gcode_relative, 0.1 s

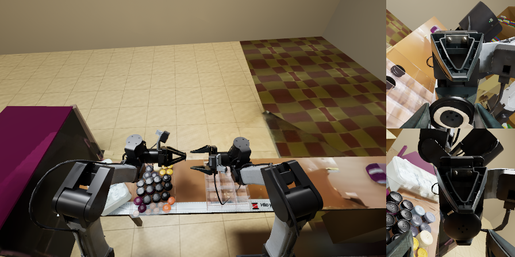R 332 -22 180, -1 100 -1, 73 2 68, 59. L 348 21 185, -1 -100 0, -69 1 72, 35. Camera -53 -2 815, 65 -3 -76, -3 -100 1

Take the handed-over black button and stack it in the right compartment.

T1 G91 G1 X0.3 Y3.4 Z0.3 A0.0 B0.0 C0.0 S60.0
T2 G91 G1 X0.0 Y0.0 Z0.0 A0.0 B0.0 C0.0 S31.3
